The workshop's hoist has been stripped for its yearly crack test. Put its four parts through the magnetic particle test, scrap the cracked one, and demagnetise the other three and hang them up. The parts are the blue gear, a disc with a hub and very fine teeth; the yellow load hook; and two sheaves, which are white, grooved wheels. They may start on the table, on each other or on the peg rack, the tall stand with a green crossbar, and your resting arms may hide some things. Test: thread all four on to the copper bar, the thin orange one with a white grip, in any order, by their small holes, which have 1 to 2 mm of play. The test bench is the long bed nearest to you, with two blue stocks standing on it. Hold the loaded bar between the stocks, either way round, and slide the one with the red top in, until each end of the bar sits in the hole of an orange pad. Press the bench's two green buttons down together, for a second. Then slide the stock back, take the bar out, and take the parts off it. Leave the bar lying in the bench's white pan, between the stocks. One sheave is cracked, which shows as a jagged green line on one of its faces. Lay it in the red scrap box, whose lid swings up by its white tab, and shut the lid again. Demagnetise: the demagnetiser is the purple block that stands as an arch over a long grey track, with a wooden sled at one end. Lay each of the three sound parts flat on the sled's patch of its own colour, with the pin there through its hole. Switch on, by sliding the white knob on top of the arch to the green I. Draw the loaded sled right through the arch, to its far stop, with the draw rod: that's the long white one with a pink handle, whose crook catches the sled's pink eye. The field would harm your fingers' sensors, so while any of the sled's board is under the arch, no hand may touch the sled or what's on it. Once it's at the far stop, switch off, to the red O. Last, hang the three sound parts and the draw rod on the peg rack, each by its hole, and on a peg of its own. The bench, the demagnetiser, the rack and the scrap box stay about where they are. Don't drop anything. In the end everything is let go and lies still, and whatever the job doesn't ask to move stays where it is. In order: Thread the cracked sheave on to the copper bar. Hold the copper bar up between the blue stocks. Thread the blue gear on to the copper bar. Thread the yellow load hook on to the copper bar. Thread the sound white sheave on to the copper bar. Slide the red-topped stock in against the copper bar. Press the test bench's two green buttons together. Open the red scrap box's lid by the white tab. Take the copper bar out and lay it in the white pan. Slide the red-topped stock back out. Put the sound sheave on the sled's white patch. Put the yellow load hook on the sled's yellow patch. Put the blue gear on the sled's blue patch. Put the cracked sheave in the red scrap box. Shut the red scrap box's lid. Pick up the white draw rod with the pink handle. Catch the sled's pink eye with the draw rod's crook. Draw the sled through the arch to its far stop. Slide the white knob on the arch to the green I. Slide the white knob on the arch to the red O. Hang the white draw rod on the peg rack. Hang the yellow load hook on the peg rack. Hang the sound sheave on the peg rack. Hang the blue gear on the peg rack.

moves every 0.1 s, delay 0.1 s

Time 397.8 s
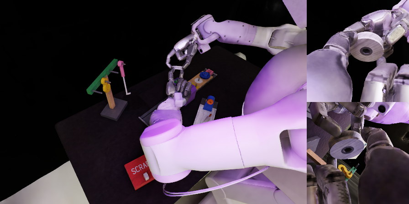C548 R530620409484566426584469455055e639591417 L530619403506422563574545549045e512590294

hold
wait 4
R502493508
R503487515
R503485517
R504485516
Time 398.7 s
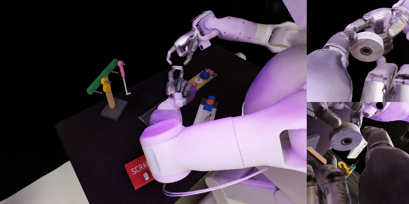C548 R531615414485565426584469455057e639588418 L530619403506422563574545549045e512590294

R502491509
R500498503e501494503
Re501495502
hold
hold
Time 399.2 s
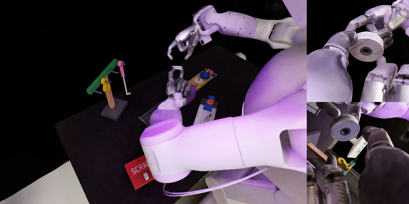C548 R532613417485566426584469455057e638585419 L530619403506422563574545549045e512590294

hold
hold
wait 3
L496499501500498498490e501501498
L485495501499492491490e501504492
L471492499497485483490e502506483
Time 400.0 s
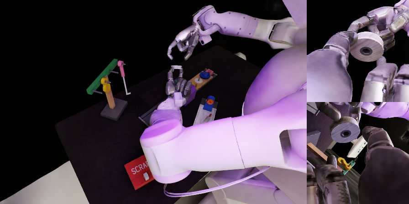C548 R532613417485566426584469455057e638585419 L528618404501422563574542552045e512591292

L459491495496480478490e502507475
L451493489494477474490e504507470
L448496482492477471490e504506466
L450499476491479471490e505503464
L458500472491482472490e505500465
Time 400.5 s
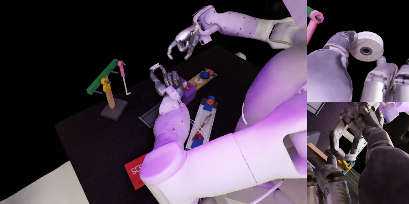C548 R532613417485566426584469455057e638585419 L501614396437447556560513579045e514594276

L469500471491486475490e505497467
L480500473492490479490e505495471
L489499477493494483490e504495476
L495498483494497488490e503495482
L499499490497499494490e502497490
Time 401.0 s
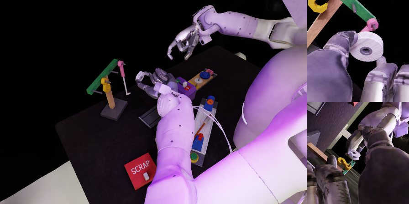C548 R532613417485566426584469455057e638585419 L491613384415481548549504587045e517592263

L500500496e501499496
hold
hold
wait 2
L489503494497498499490e500497496
L462507478490493496490e499488487
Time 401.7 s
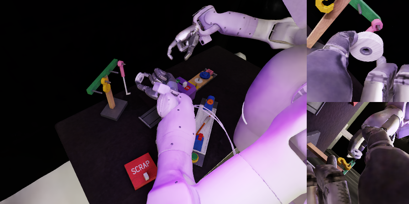C548 R532613417485566426584469455057e638585419 L489613381413486547547505588045e517589258

L439506460483490494490e498478478
L435499451481490494490e498471475
L447492455484491495490e498472479
L468491471490495497490e499481488
L488496489496499499490e500493495
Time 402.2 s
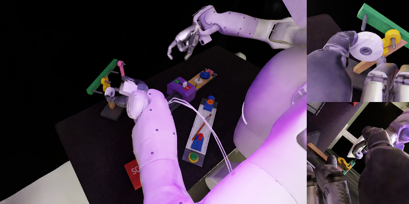C548 R532613417485566426584469455057e638585419 L463613361406506535535525590045e516580250

L498500498
hold
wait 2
L498500500
L497499501
L497498502
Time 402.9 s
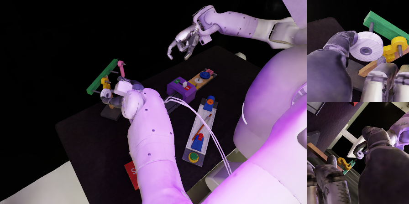C548 R532613417485566426584469455057e638585419 L460612360406507534535526590045e516579249

L497499502
L497499502
L498499501
L498499501
L497500501
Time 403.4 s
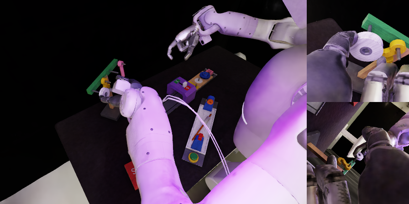C548 R532613417485566426584469455057e638585419 L459612361406507534535526590045e516579250

L497500501
L497500502
L497500502
L497500501
L496500501
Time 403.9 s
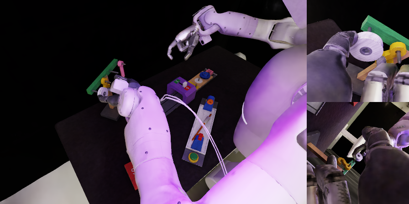C548 R532613417485566426584469455057e638585419 L457612361406507534535526590045e516580251

L496499502
L497499502
L497500501
L497500501
L497500502
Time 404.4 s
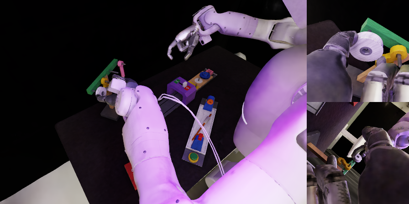C548 R532613417485566426584469455057e638585419 L456612362406507534535526590045e516581252

L496500502
L497500501
L497500501
L497500502
L497500502
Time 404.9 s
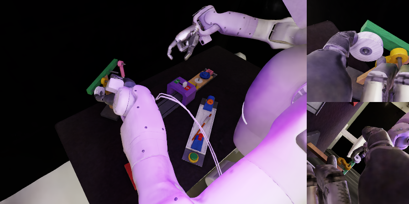C548 R532613417485566426584469455057e638585419 L454612362406507534535526590045e515582253

L496500501
L496500501
L497500502
L497499502
L497500501
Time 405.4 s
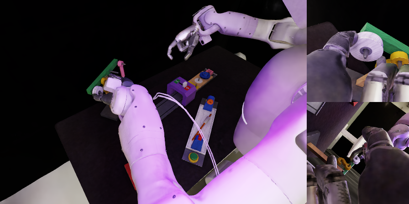C548 R532613417485566426584469455057e638585419 L452612363406507534535526590045e515583254

L497500501
L497500502
L496500502
L498500501
hold
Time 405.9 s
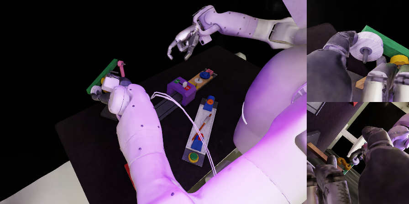C548 R532613417485566426584469455057e638585419 L450612364406507534535526590045e515583255

hold
hold
L500499500501500500519
L500499500501500500519
L500500500500499500516
hold
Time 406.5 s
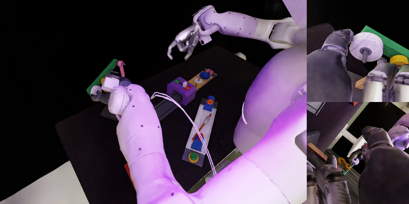C548 R532613417485566426584469455057e638585419 L450612364406507534535526590057e515583255

hold
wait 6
L507499496e501497494
L524497489e504489483
L536497484e505483478
L530499488e504486483
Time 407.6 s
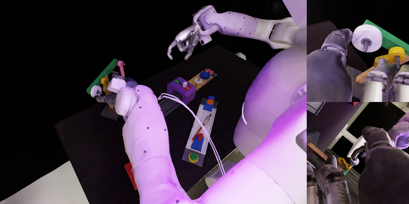C548 R532613417485566426584469455057e638585419 L458611361406507533534526590058e516581252

L513501495e502494493
L502501498
hold
hold
hold
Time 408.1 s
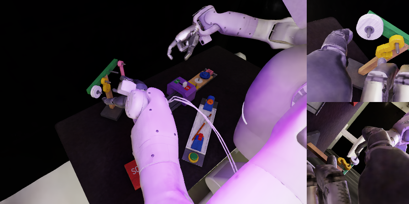C548 R532613417485566426584469455057e640586419 L463611359406507533534526590058e517578248

hold
R505509506503502499500e506503500
R518532522509508497500e521509501
R537557541517513494500e539515500
R556571554523516491500e553516498
R570571556527517490500e560513494
R577561552528515490500e561507490
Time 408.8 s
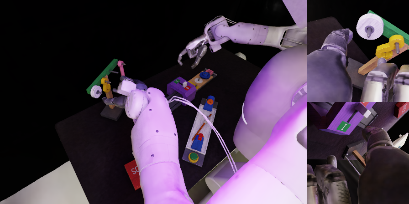C548 R550638436479586453569479431057e656591419 L463611359406507533534526590058e517578248

R573544541525510492500e555500489
R559528529520506493500e543496490
R536514516512504496500e525496493
R513504505505502499500e510498497
R502501501
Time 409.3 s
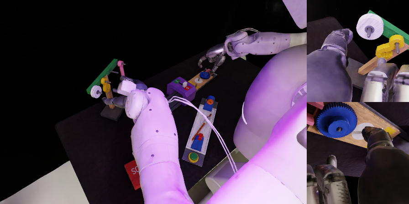C548 R579656453485598490556500417057e679592415 L463611359406507533534526590058e517578248

hold
hold
hold
R500506500500499500487
R500512501500499500487
R500511500500500500495
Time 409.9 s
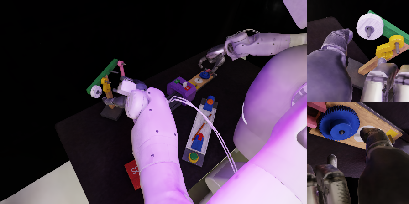C548 R579658453485598490557500418046e679592414 L463611359406507533534526590058e517578248

R500510500
R500511501
R500510500
R500509499
R499506499
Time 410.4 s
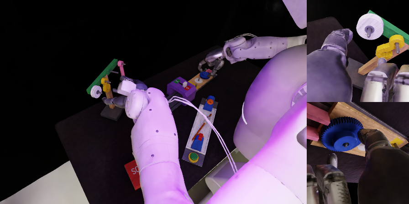C548 R580664453485598490556500417046e678594414 L463611359406507533534526590058e517578248

R499504500
R501503500500500499460
R502502500500500499460
R502501500500500499472
R502500500500500499472
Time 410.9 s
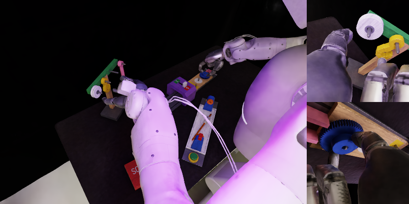C548 R579664453485598490557500418030e678594414 L463611359406507533534526590058e517578248

R502501500500500499472
R501481500
R501461500
R501474501
R501495501
